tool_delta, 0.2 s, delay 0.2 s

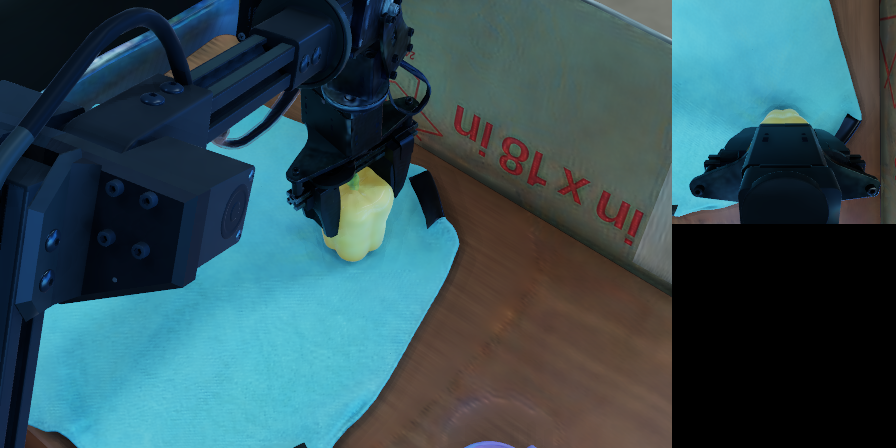R 11 535 467, 0 100 1, 76 -1 65, 43. Camera 581, 0 77 64, 100 0 0

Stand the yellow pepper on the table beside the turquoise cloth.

R496500473500500501487
